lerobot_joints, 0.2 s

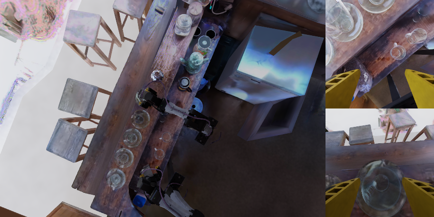R joints 3 115 73 -3 -1 -1, 520 -209 202, 70 6 -71, 8 -100 0, 87. L joints 1 56 39 -52 13 28, 208 207 241, 35 -22 -91, -50 -86 1, 94. Camera 321 -142 1590, 3 -5 -100, -85 -52 0
{"right_j1.pos": 3.2, "right_j2.pos": 115.3, "right_j3.pos": 72.6, "right_j4.pos": -2.7, "right_j5.pos": -1.1, "right_j6.pos": -1.4, "right_grip.pos": 92, "left_j1.pos": 0.7, "left_j2.pos": 56.3, "left_j3.pos": 39.4, "left_j4.pos": -52.4, "left_j5.pos": 12.6, "left_j6.pos": 28.5, "left_grip.pos": 99}

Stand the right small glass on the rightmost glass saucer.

{"right_j1.pos": 3.2, "right_j2.pos": 114.9, "right_j3.pos": 73.3, "right_j4.pos": -4.5, "right_j5.pos": -1.3, "right_j6.pos": -1.3, "right_grip.pos": 93, "left_j1.pos": 0.7, "left_j2.pos": 56.3, "left_j3.pos": 39.4, "left_j4.pos": -52.4, "left_j5.pos": 12.6, "left_j6.pos": 28.5, "left_grip.pos": 100}
